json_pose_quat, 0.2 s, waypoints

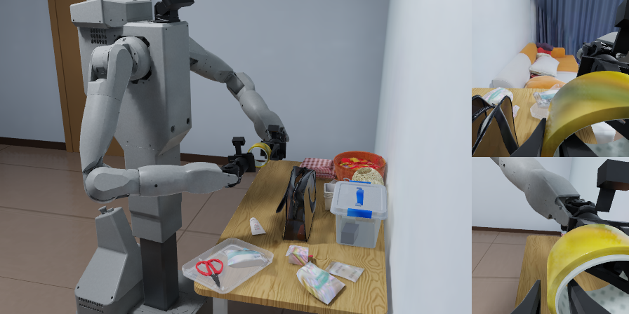R 401 61 256, -8 100 0, 99 8 13, 23. L 477 81 260, 16 -99 -1, -99 -16 1, 11. Base. Head 0 57. Camera 1082 -1594 907, -38 86 -34, 91 41 0
{"right": {"position": [0.401, 0.061, 0.256], "rotation": [0.489, -0.444, -0.550, -0.511], "gripper": 0.023}, "left": {"position": [0.477, 0.081, 0.260], "rotation": [0.460, 0.543, -0.456, 0.534], "gripper": 0.011}, "base": [0.000, 0.000, 0.000], "head": [0.000, 0.994]}

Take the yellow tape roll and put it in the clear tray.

{"right": {"position": [0.400, 0.062, 0.256], "rotation": [0.489, -0.445, -0.551, -0.509], "gripper": 0.000}, "left": {"position": [0.476, 0.081, 0.260], "rotation": [0.460, 0.542, -0.457, 0.534], "gripper": 0.000}, "base": [0.000, 0.000, 0.001]}
